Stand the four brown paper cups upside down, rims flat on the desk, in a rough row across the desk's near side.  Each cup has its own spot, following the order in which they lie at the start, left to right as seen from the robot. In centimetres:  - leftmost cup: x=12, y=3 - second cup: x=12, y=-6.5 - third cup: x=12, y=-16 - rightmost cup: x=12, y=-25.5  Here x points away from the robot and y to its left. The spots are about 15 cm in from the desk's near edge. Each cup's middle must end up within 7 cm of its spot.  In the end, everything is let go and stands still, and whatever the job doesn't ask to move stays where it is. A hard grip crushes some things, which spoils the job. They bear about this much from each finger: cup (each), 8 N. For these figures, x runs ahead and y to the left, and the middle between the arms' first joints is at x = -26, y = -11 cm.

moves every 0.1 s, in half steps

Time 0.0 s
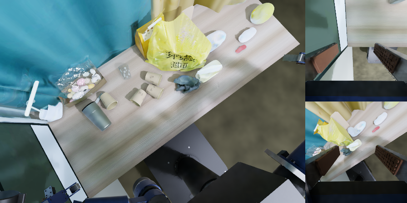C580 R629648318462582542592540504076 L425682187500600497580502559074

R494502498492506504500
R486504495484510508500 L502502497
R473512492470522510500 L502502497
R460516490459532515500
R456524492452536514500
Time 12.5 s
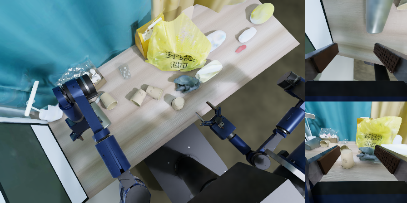C580 R564711282431510572572500569074 L435700246493594468575526561074

R506504499 L520534587500504513500
L519530579500504513500
L516528572504504511500
L512524561507502510500
L507520550509500512500
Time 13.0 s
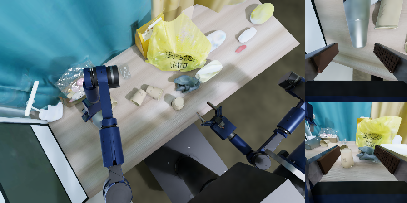C580 R565711282431511572572500569074 L439707266482594472572532561074

L501518548510498510500
L501518548508498509500
L499516542510498507500
L497514538511498508500
L527524538508512509500
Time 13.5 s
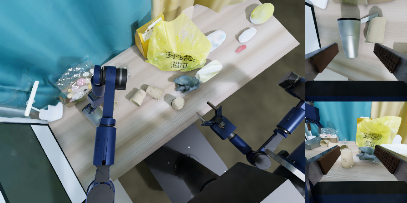C580 R565711282431511572572500569074 L439712278474595482569531566074

L557534537507526508500
L543532542517518508500
L515526546527506508500
L491516538527502508500
L496516532525502506500
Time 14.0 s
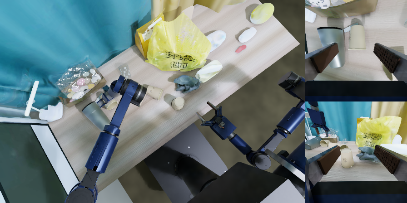C580 R565711282431511572572500569074 L448719290466594504573525563074

L496512522519502504500
L489506512512500501500
L494502505
hold
hold
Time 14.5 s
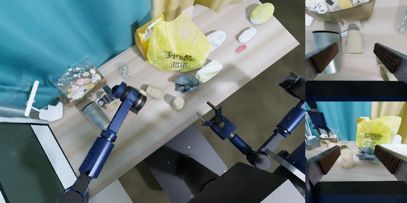C580 R565711282431511572572500569074 L447720292465593511573520565074

hold
L498506499
L494510498
L486532499
L477554500
L473570502
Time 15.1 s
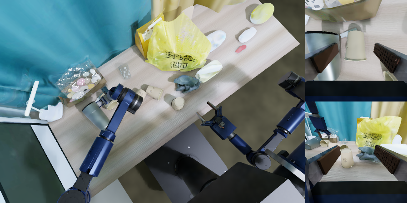C580 R565711282431511572572500569074 L443726292464593511573520566074

L472578504
L478562503
L486542502
L496520502
L500504500
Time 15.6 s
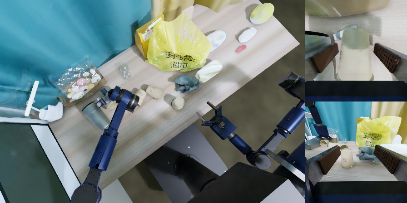C580 R565711282431511572572500569074 L438739293465593511573520566074

hold
hold
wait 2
L502504501502500501484
L502508504502500501484
L502504501500500500488
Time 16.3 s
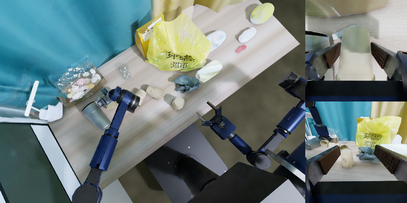C580 R565711282431511572572500569074 L438740294464593511573520566061

hold
hold
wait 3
L504486501500500503500
L512474501501498506500
L516452489501492518500
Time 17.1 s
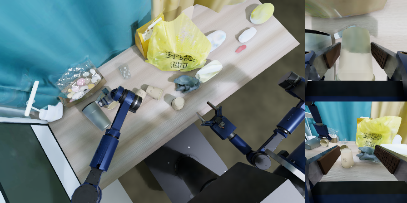C580 R565711282431511572572500569074 L439738294462592511572522566061

L518436473502488531500
L525444456509486544500
L529458442513484552500
L537474430517486550500
L542480427523486550500
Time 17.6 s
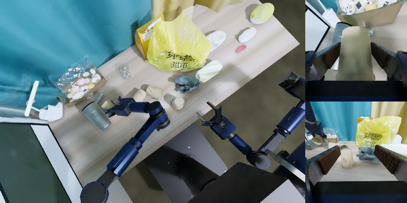C580 R565711282431511572572500569074 L445723279423563511543539581061

L546488422528490543500
L550492420533492540500
L547498420535494534500
L545506419534496528500
L532518424533498522500
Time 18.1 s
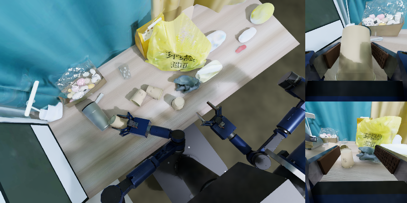C580 R565711282431511572572500569074 L456721258406529520526521594061

L521526431533500520500
L513530442528502516500
L509530452525504514500
L505522466518504509500
L504516478511502506500
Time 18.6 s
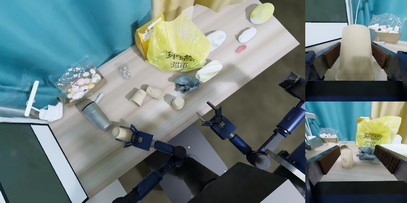C580 R565711282431511572572500569074 L458726246404512526527503596061

L502506491
L501502496
hold
hold
L504504501
L508506499
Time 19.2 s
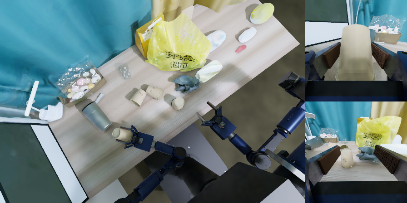C580 R565711282431511572572500569074 L459727245404510527527501596061

L518508496
L525512494
L529516492
L530518490
L529518492
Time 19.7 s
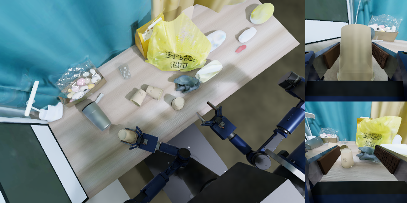C580 R565711282431511572572500569074 L465730244404509527527501596062

L528516493
L522512494501500498507
L515508496
L507504498500500500514
L504502498500500500514
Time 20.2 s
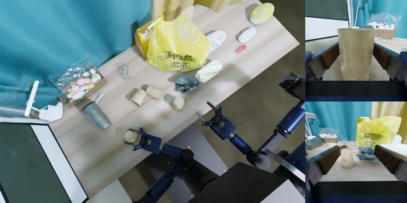C580 R565711282431511572572500569074 L469733243404510527527500596068

L503502500500500500511
hold
hold
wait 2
L504482498
L510466497500496500500
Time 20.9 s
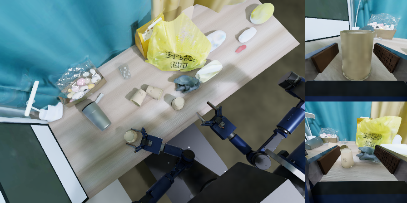C580 R565711282431511572572500569074 L471731242404511526526500596074

L522436504497494498500
L533408510496494495500
L536424552496502479500
L538448593492512467500
L536472612491518461500
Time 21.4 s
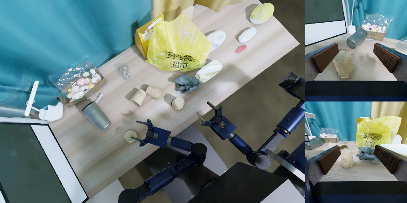C580 R565711282431511572572500569074 L480716255409530527529502596074

L538494616491520456500
L538504616490520450500
L540508617491520448500
L540506614491518441500
L540506610487516433500
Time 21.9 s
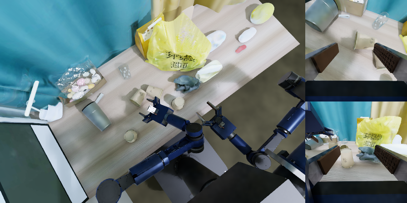C580 R565711282431511572572500569074 L493721284444575536546492589074

L536496599489514427500
L534494585490510423500
L522496561494506431500
L514498545497502438500
L506500525498502456500
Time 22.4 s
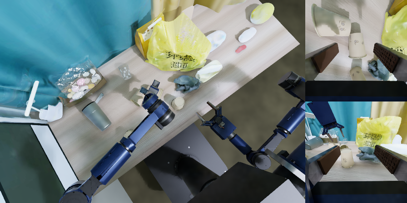C580 R565711282431511572572500569074 L502720302502595532542470586074

L502498514500500473500
L502502504500500487500
hold
hold
hold
L501502496
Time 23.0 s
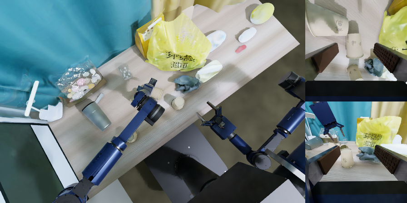C580 R565711282431511572572500569074 L501720303510594532539466586074

L500502490500496497500
L505520494499494494500
L504536501499492492500
L510566513498494493500
L515592526498496496500
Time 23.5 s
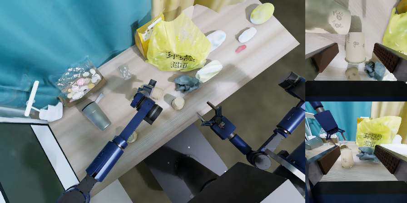C580 R565711282431511572572500569074 L503731304514594532532465588074

L517580520
L513558512
L507528508
L504508501
hold
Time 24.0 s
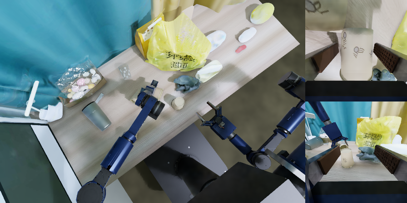C580 R565711282431511572572500569074 L505741306514594532532466588074

hold
hold
L500500500500500500485
L500500500500500500485
L500500500500500500488
hold
